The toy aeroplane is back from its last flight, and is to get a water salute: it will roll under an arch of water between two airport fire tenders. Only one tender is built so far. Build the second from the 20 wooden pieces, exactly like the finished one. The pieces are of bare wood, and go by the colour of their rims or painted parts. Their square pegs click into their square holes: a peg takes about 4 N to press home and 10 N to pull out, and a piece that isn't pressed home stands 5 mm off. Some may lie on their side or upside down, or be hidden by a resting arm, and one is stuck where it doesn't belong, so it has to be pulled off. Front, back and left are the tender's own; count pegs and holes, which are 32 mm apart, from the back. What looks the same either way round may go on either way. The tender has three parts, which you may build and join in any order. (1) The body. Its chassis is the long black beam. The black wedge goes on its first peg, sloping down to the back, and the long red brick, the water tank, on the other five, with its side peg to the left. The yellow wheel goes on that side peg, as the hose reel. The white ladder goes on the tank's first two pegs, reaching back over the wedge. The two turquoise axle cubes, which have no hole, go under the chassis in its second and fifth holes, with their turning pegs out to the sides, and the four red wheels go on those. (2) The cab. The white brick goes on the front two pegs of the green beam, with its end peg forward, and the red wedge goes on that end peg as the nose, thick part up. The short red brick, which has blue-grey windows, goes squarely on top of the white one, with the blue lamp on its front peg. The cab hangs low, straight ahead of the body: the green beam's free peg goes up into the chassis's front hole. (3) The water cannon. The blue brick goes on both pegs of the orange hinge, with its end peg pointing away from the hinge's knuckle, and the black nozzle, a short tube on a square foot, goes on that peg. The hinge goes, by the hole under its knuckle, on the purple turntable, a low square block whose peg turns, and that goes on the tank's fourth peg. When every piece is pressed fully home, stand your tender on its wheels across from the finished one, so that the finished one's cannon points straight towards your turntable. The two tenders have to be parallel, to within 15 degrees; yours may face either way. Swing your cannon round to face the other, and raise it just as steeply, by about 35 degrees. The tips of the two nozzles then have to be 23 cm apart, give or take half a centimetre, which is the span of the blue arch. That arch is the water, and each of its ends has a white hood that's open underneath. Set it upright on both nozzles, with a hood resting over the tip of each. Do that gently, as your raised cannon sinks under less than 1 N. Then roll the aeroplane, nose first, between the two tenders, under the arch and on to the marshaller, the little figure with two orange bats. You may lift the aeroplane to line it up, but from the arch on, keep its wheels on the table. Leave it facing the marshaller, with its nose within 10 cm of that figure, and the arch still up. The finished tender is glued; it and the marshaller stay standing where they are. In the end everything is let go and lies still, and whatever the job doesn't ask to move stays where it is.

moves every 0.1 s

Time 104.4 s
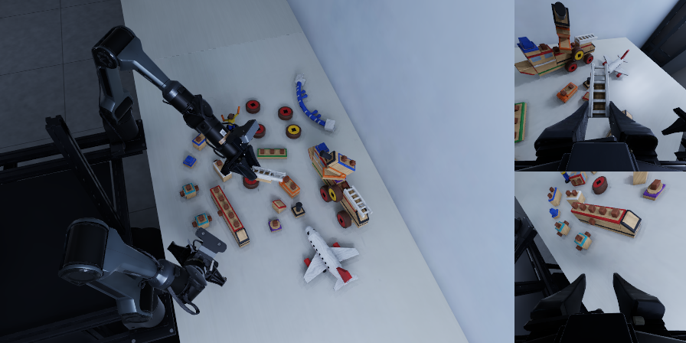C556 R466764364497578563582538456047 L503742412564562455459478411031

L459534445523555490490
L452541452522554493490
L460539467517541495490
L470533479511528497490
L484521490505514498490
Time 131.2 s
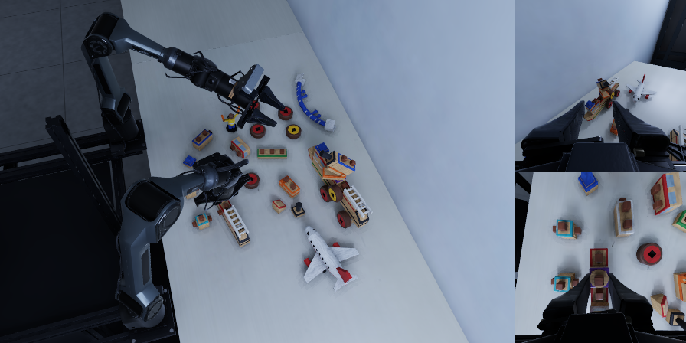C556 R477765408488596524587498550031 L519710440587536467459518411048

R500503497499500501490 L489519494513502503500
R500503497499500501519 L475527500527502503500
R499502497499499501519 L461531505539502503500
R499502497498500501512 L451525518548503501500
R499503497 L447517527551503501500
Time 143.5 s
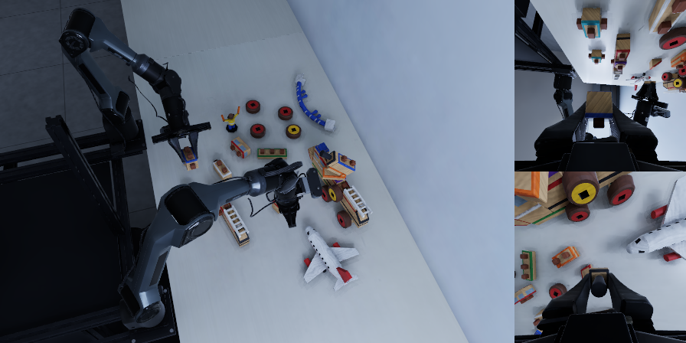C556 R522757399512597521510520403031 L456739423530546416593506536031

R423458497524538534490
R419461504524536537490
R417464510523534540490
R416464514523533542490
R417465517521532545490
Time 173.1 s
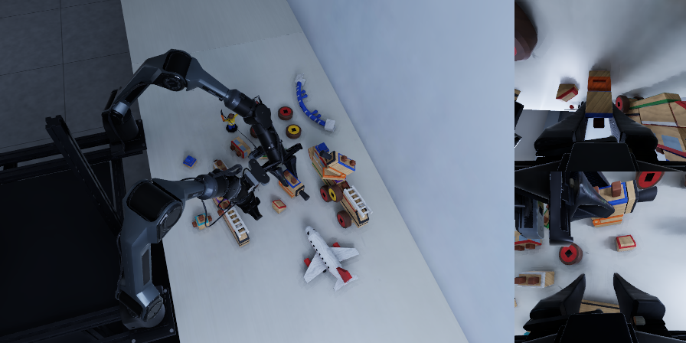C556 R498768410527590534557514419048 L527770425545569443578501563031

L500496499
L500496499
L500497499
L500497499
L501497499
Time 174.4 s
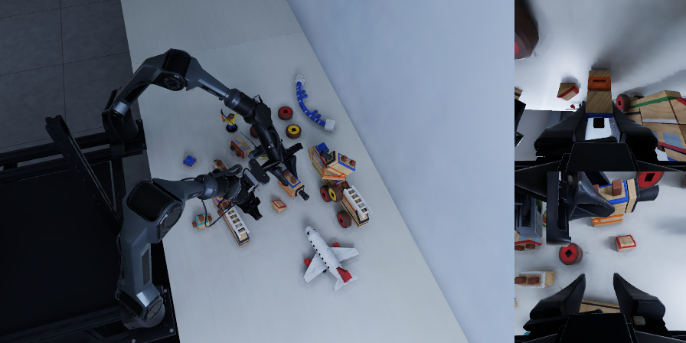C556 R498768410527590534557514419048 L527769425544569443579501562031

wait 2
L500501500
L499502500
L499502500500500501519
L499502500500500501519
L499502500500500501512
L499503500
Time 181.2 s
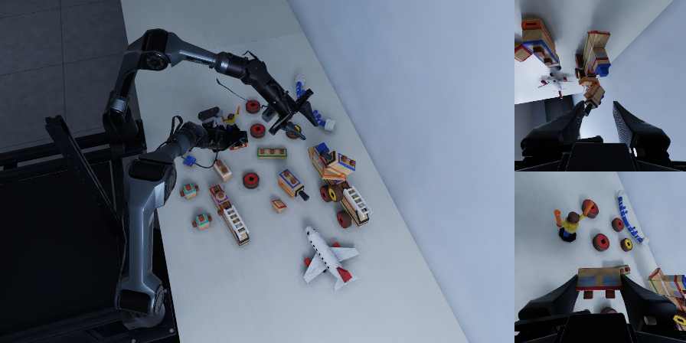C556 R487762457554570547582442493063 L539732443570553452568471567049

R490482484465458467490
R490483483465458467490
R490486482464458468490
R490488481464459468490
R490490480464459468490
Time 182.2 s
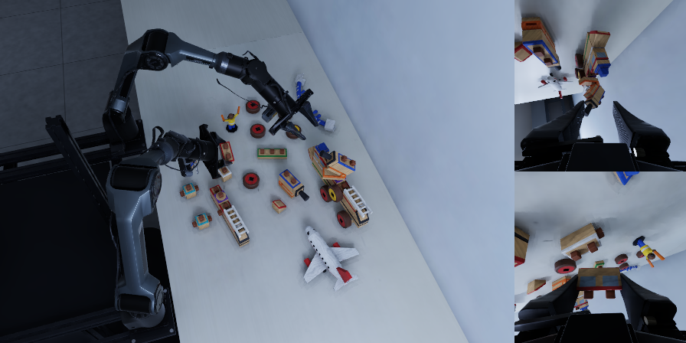C556 R480759443556571541466474591063 L539732443570553452568471567049

R491507485472471478490
R492511491481480484490
R495509496491490491490
R496508499496496495490
R498505499498499497490
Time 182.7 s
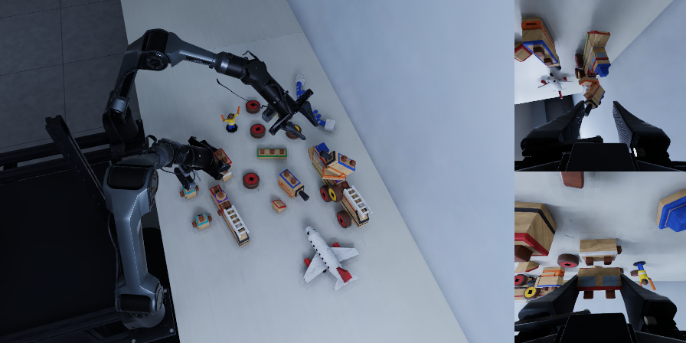C556 R477763441558571540444499583063 L539732443570553452568471567049

R499502498
R500499498
R501498498
R501499498
R501499498
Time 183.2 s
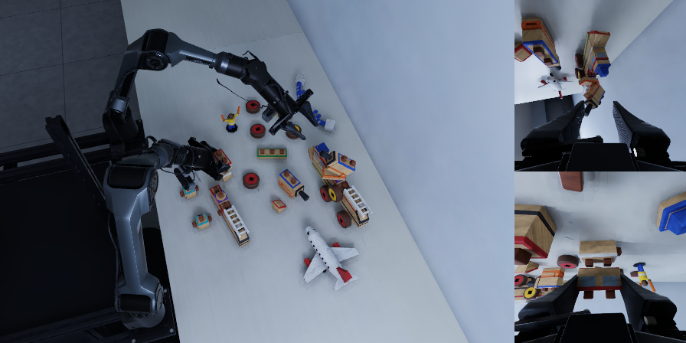C556 R477763441558571540444499583063 L539732443570553452568471567049

R500499498
hold
hold
hold
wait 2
R499502500
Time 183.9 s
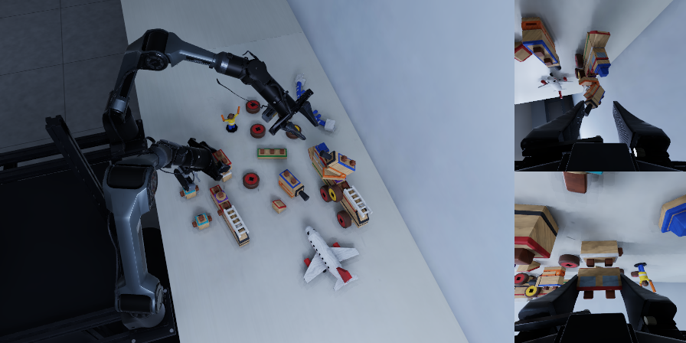C556 R477763440559570540444500583063 L539732443570553452568471567049

R497504500
R499505500
R500505499
R501506499
R500506500
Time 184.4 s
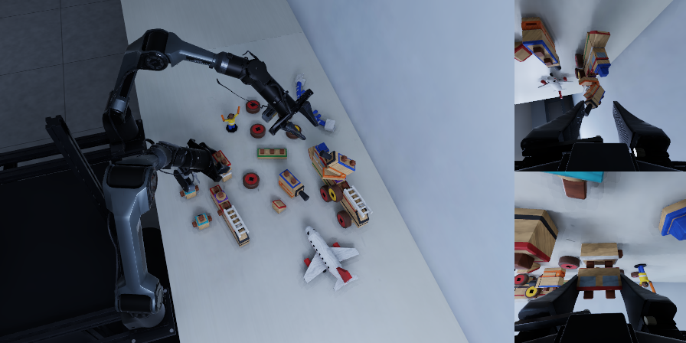C556 R476764440560570540444500583063 L539732443570553452568471567049

R500505500
R500504500
R500503501
R499503501
R499503501
R499503501
R499502501
R499502501
R499502501
R499502501
R499502501
R499502501
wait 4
R500500500
R501499500
R498499500
R496500500
R496500500
R497500500
R497500501
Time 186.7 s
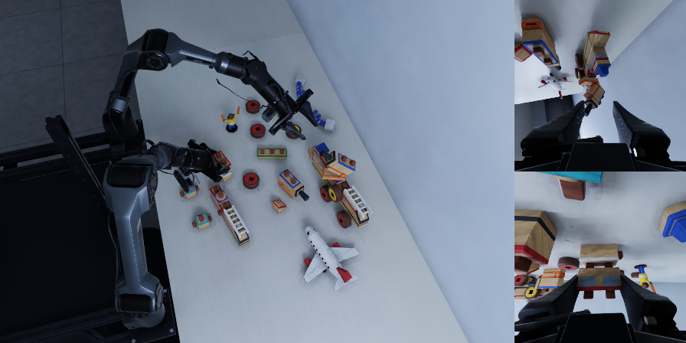C556 R476765440560570540444500583063 L539732443570553452568471567049

R497500500
R500500499
R502501498
R503501498
R503501498
R502501499
R502501499
R502501499
hold
R501501499
R501501498
R501501499
R501500499
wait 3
R501497499
R501494499
R501493499
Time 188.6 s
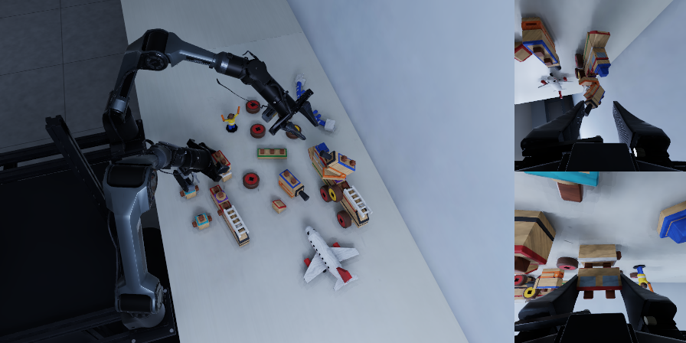C556 R476765441559570540444500583063 L539732443570553452568471567049

R501493500
R501493500
R501493500
R501492502
R501492502
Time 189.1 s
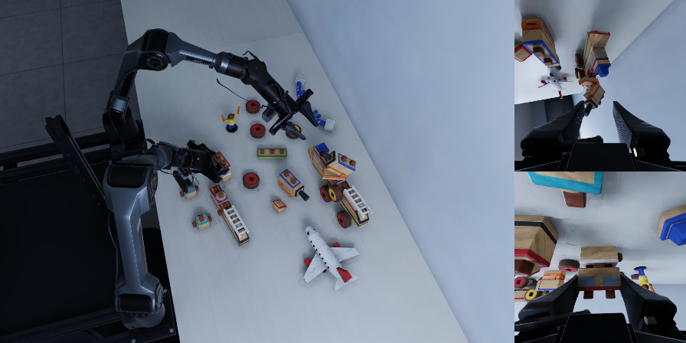C556 R476766440558571539444500583063 L539732443570553452568471567049

R501493502
R501495502
R501497502
R501497502
R501499502
R501500502
hold
R500498502
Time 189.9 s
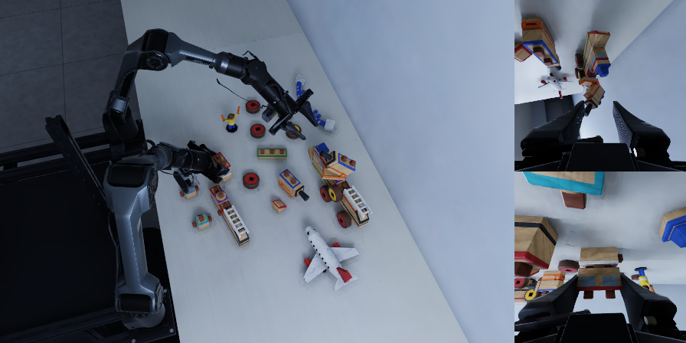C556 R476766440559571539444500583063 L539732443570553452568471567049

R500497502
R500497502
R500497501
R500498501
hold
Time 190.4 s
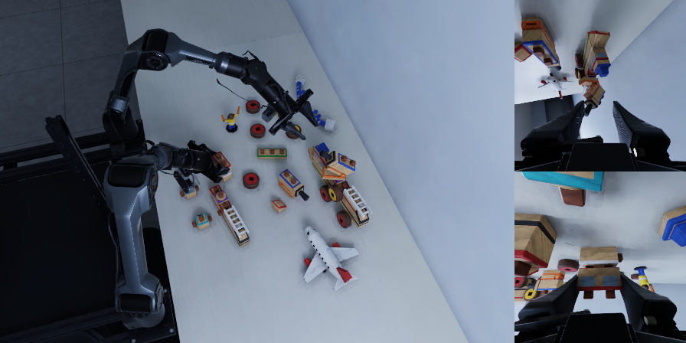C556 R476766440559570540444500583063 L539732443570553452568471567049

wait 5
R499507498499500501490
R497516496498500502490
R495524492496500503490
R493530489494500504490
R492536485492500505490
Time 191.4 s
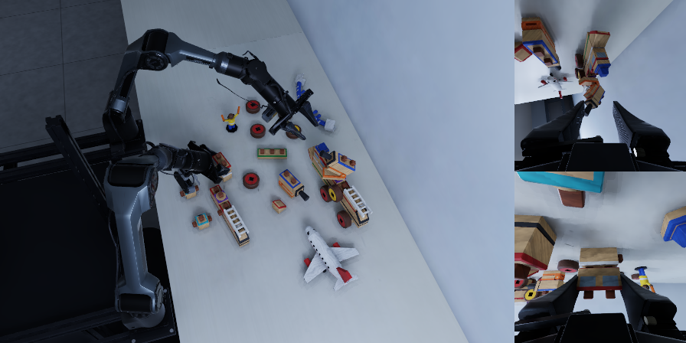C556 R476767440559570540444500583063 L539732443570553452568471567049

R490542482490500506490
R490544480490500507490
R490545478489500507490
R491542479490501506490
R491540481491500506490
R491540481491501506490
R491540481491501506490
R495524488494500504490
R498508495497500501490
R500500499499500500490
R503492502501500499490
R502494502
R501496501
R500496501
R500496501
R500496502
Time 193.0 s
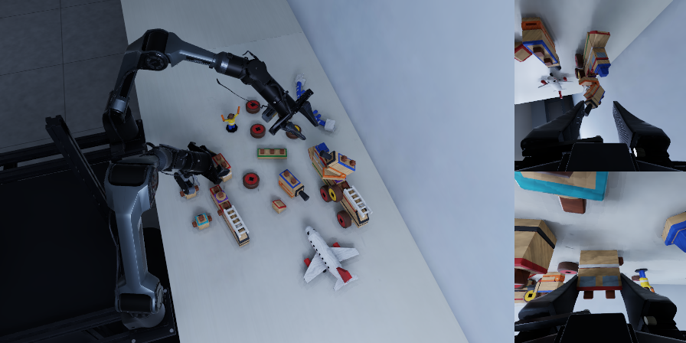C556 R476768440559570539444501583063 L539732443570553452568471567049

R500496501
R500497501
R500497501
R500497501
R500498501
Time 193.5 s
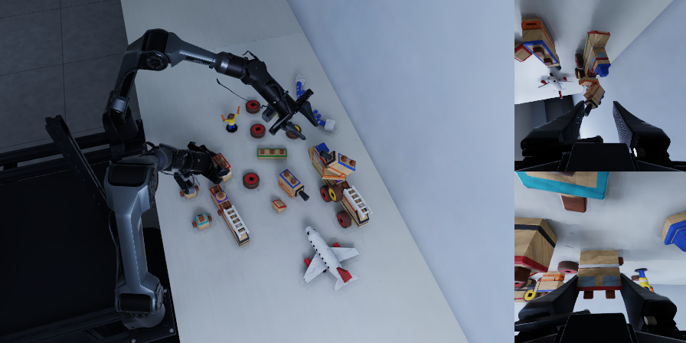C556 R476767440559570539444501583063 L540732443570553452568471567049

R500498501
hold
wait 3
R500502500 L494500498506505497500
R499503500 L489499496513510495500
R499503500499500500517 L479488501524517489500
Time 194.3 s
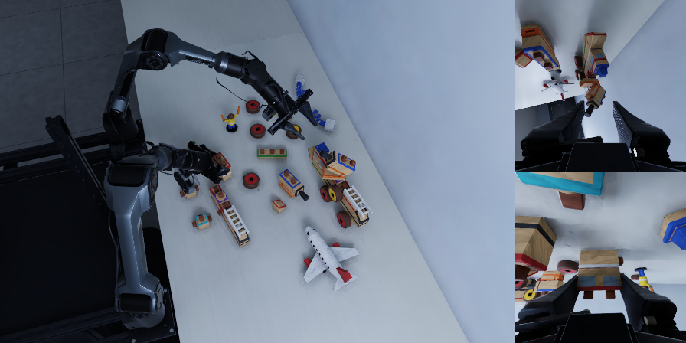C556 R476767440559570540444500583066 L539732443569554453570463561049

R499503500499499500517 L470477506532521484500
R500503499499500500511 L461462509537525479500
R500504498 L457453510539526477500
R495499496 L453450512540526476500
R490494494 L451449514541524476500
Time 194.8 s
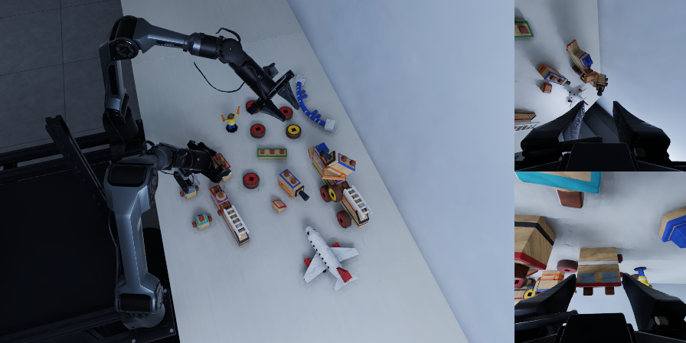C556 R475766440559570540444500583079 L524713447570556457565424506049

R488487490 L447453514542524476500
R487482485500501500500 L445457513542524477500
R501480484502505501500 L444467510543524479500
R514480484504508501500 L444475507543525481500
R528476483507512502500 L449491503544526484500
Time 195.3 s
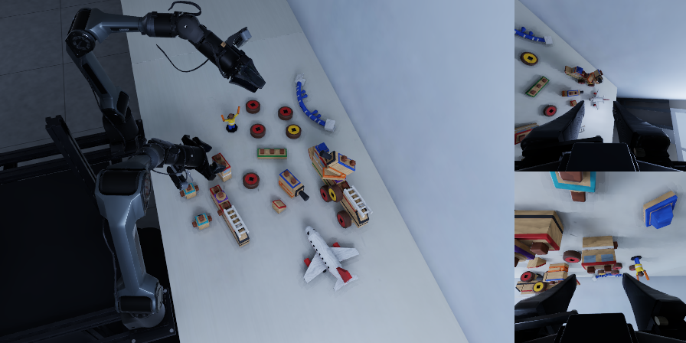C556 R474756438560569541447495585079 L504694452575556464529424442049

R539472480509516502500 L453504500544528486500
R551463473513521503500 L462525495543530491500
R559456467516524503500 L469540490543533495500
R561452461517525503500 L477558487540535501500
R560451456518525502500 L482569486537535504500
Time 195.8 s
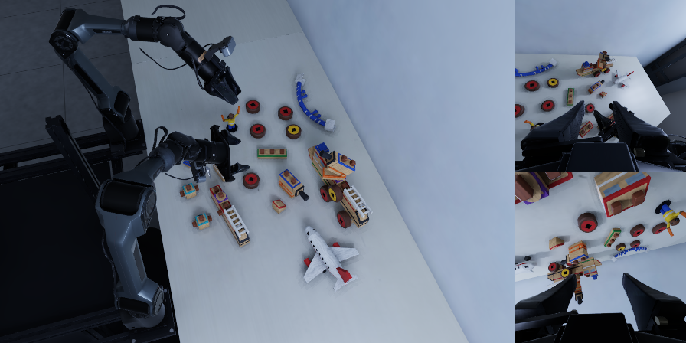C556 R496737427569562536473476593079 L491704449566568468487468406049

R550457458516523502500 L486575486532534508500
R541463461515520501500 L488580486529533510500
R528473470511515501500 L486580488525532511500
R520481477509511501500 L484579490523531511500
R511491487505506501500 L482575493519529511500
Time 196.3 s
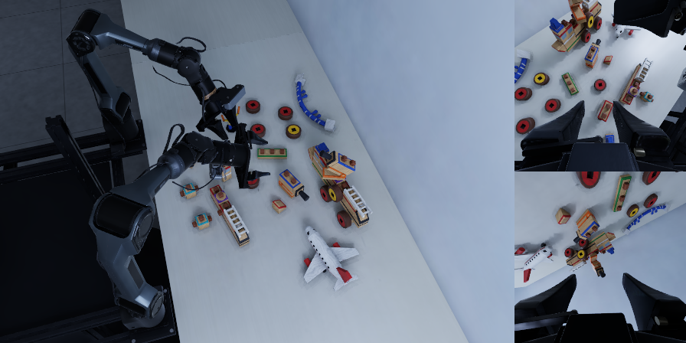C556 R509724414576557530494461592079 L486732443542586471450496413049

R506497494503504501500 L481571495517528511500
R502501498 L481562497514525510500
R501501499 L481554498512522508500
R502502499 L482546499509518507500
R501502499 L482541499508516506500
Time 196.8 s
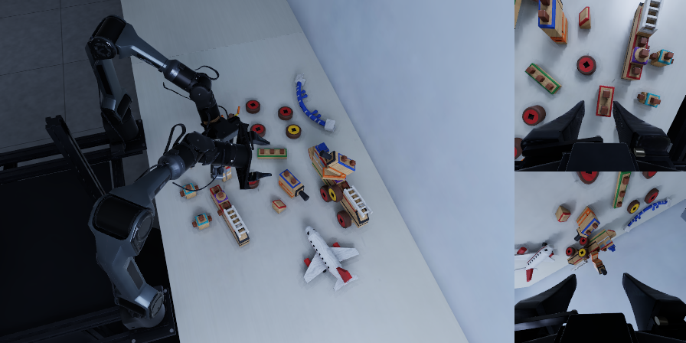C556 R510723413577557529496459591079 L479758441520595478423501436049

R501501499 L487534499505511505500
R501501499 L491528498504507504500
L494521498502504502500
L495516497
L495511498
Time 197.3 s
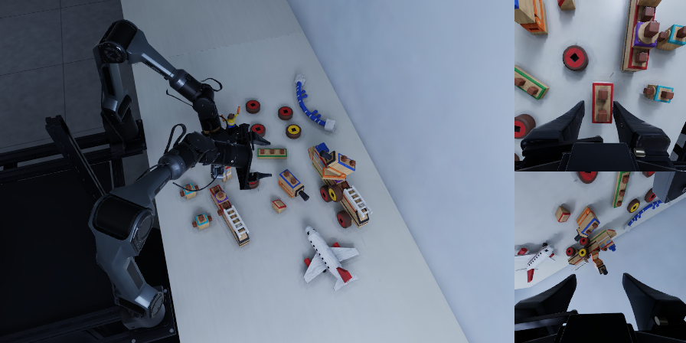C556 R511723413577557529497458591079 L477766441516597480417502444049

L495507497
L495505497
L494505498
L494505498
L494505498
L495504498
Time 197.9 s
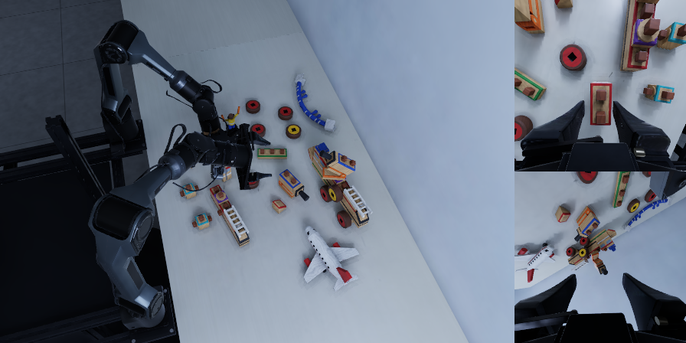C556 R511723413577557529497458591079 L476767440515597480417501444049

L497503499
hold
hold
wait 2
L501509498
L501518496500500501500
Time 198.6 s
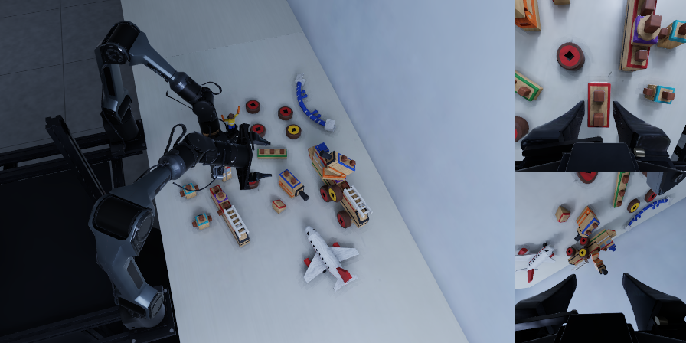C556 R511723413577557529497458591079 L476769440514597480417501444049

L502522495
L502521495
L503515496
L503510497
L502505499
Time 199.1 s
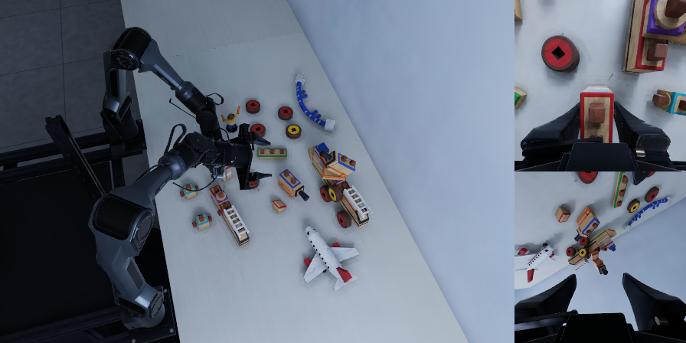C556 R511723413577557529497458591079 L476777438513597480417500444049

L501502500
hold
hold
L500500500500500500473
L500500500500500500473
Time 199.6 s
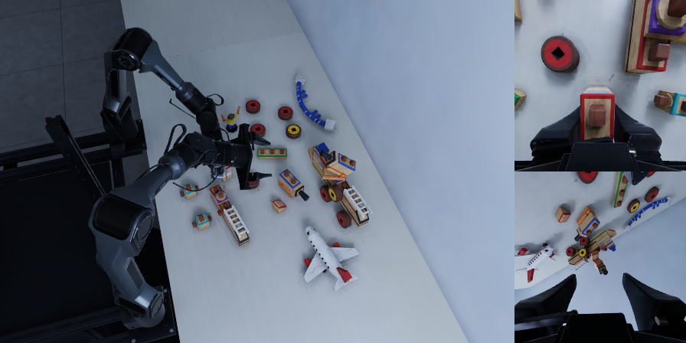C556 R511723413577557529497458591079 L477777438514597480417500444037

L500500500500500500486
L499500500500500500492
L499500500500500500492
L499500500500500500492
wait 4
R502508498505506505500 L500493500
R505515496510512511500 L501486501
R508527493519524519500 L491479498505512499490
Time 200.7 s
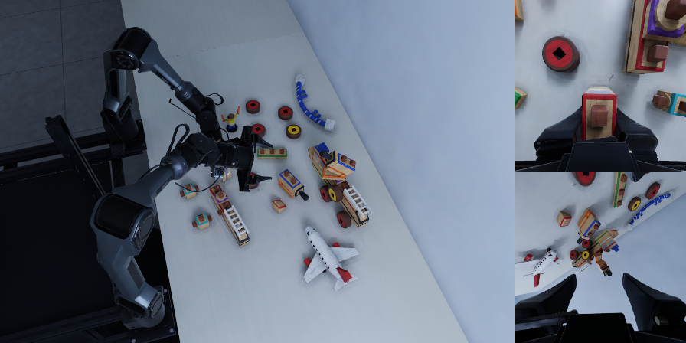C556 R512726411575561526508452588079 L476776438514597480417500444031

R509535492525533525500 L482472495511526498490
R508540491529540528500 L474476495518543497490
R507541490530543529500 L469483498523553496490
R505539491530546528500 L473486504526558494490
R504537492530547527500 L476488508527559494490
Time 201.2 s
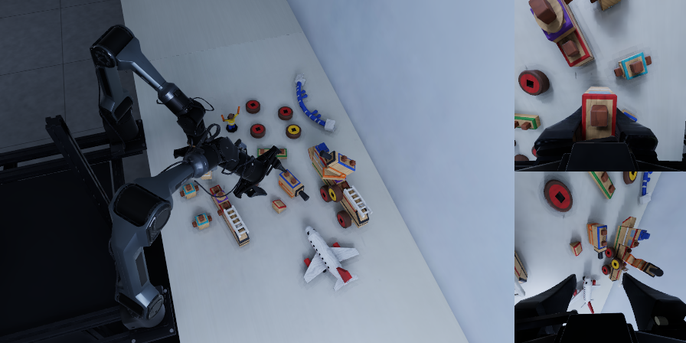C556 R515740407561578514564441549079 L465770435510599495401510496031

R502535495529548526500 L482487510529559494490
R501533497528549526500 L488484511529559493490
R501531500527550526500 L496480510530558491490
R501530501526550526500 L501476508530557490490
R501529504524550525471 L508471503531556488490
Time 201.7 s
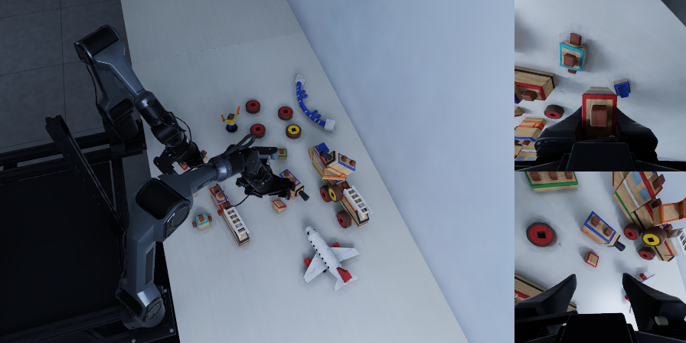C556 R515756404535593511589471464073 L456765438528594522439500579031

R502529506523550524471 L512467499532556486490
R503529508517540519484 L516461492532555483490
R504528508513530514500 L517456487531553481490
R504521508508516507500 L517455483528546480490
R505513508505507502500 L515456481525540480490
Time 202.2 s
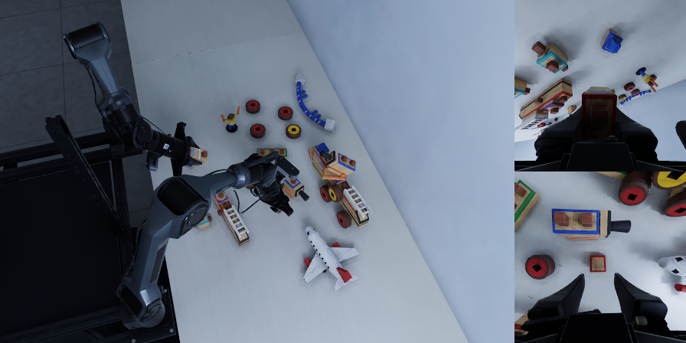C556 R515768405519597514565498424051 L459752434563574521506468595031

R505505507503502499500 L512463483519529483490
R504500506 L510469486514521486490
R504498505 L508478493508511491490
R504498505 L506485498504505494490
R504499505 L505489501502502496490
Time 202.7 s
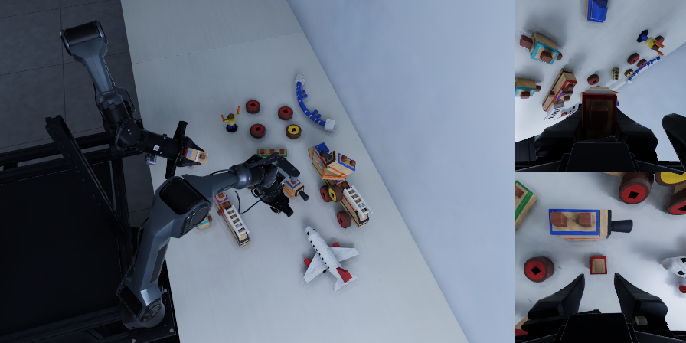C556 R516768406519597514564499423051 L461746430575565514523454586031

R504499505 L505490501502501496490
R503499504 L505490501502501496490
R502499503 L505490500501501496490
R501500501 L504492500501500497490
L503494500
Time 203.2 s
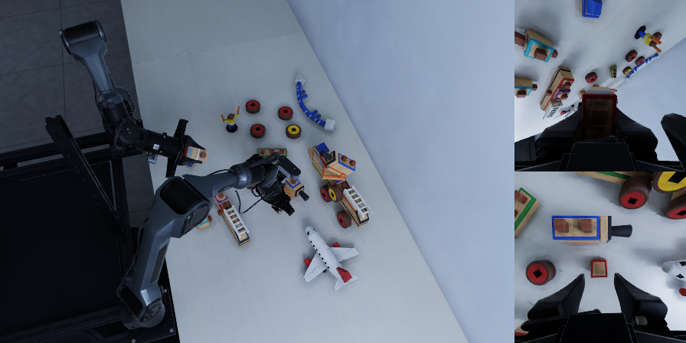C556 R517768407520597516564499423051 L462744431577562515522452585031

L502497499
L501497498
L501498497
L501499498
hold
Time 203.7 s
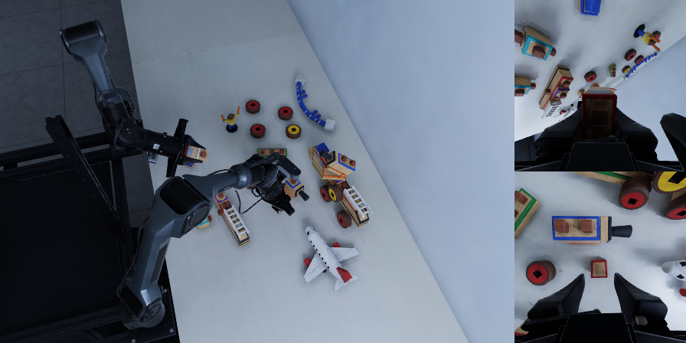C556 R517768407520597516564499423051 L463744431577562515522452585031

hold
hold
R501508501
R503516503
R504521504
R505522504
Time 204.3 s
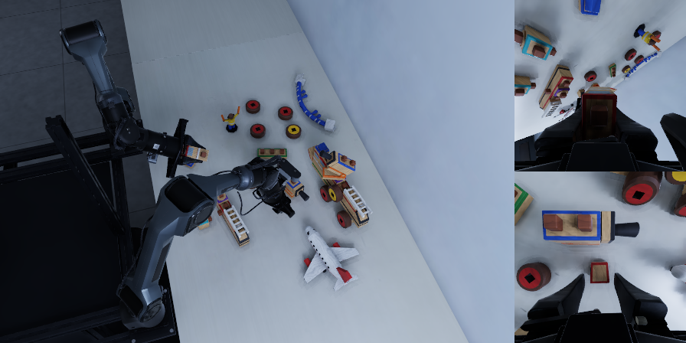C556 R517772408520597516564499423051 L463744431577562515522452585031

R504515503
R504510503
R504503502
R503500501
R503499501
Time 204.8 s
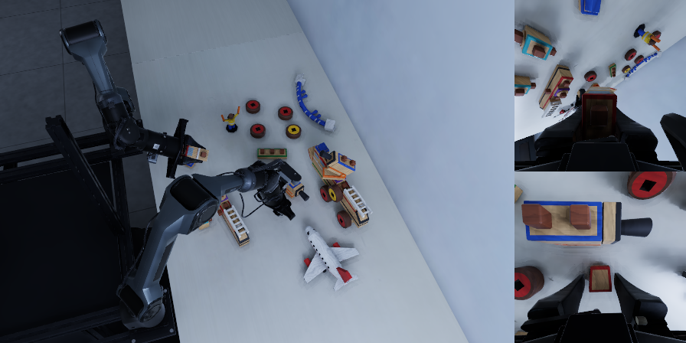C556 R518777408519597516564499424051 L463744431577562515522452585031

R502498501
R502498500501500500468
R502499500501500500468
R502499500501500500482
R501499501500500500489
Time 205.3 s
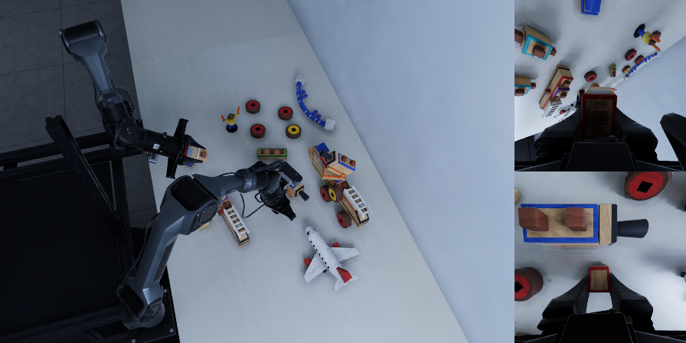C556 R518777408520597516564500423031 L463744431577562515522452585031

R500499501500500500489
R499499501500499500489
hold
hold
hold
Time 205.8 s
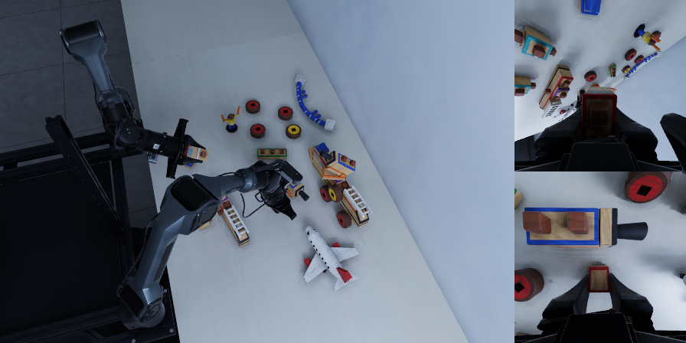C556 R519777409520597517564500423031 L463744431577562515522452585031

hold
R499494500
R500488500
R489470504504505503490
R479452509507511505490
R462440515513520511490
R447437519517527517490
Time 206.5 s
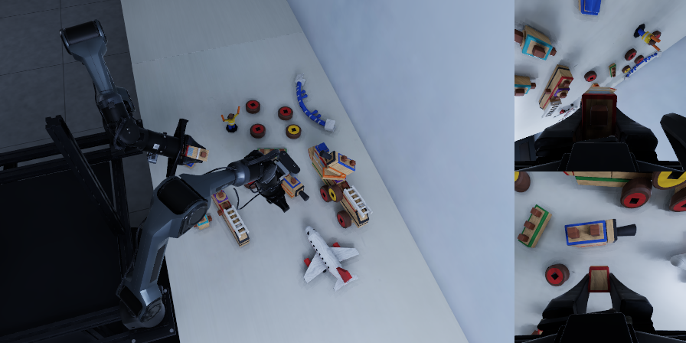C556 R512762412516596523553511416031 L463744431577562515522452585031

R437439518519530522490
R432442515518530525490
R429445510516528527490
R427446508515527529490
R429451505513523529490
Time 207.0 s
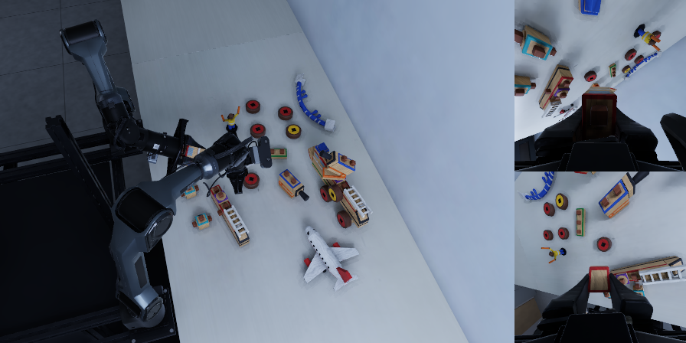C556 R489740419501591542512541410031 L463744431577562515522452585031

R431454503511520529490
R444471504507514522490
R456487505504509516490
R473500505502505509490
R485505504500503505490
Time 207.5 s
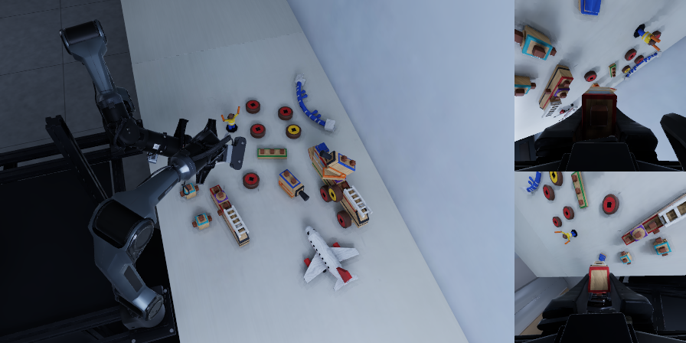C556 R467728421486584552482549415031 L463744431577562515522452585031

R495503503
R498501502
hold
hold
hold
hold
